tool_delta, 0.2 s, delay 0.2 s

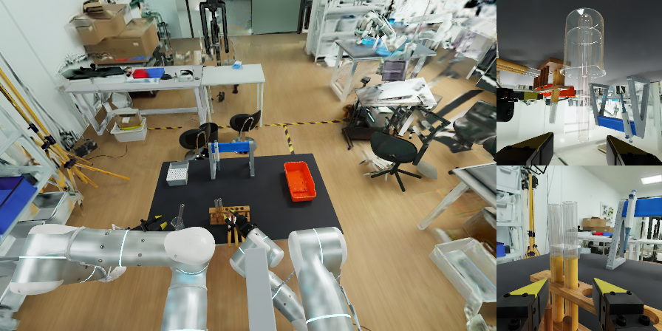R -133 1134 702, -70 5 71, 71 0 70, 43. L -475 1083 628, 76 14 63, -64 0 77, 44. Camera 1243, -1 72 69, 100 1 0

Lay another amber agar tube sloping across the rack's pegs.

R502501514499501500501 L500500500500500500501
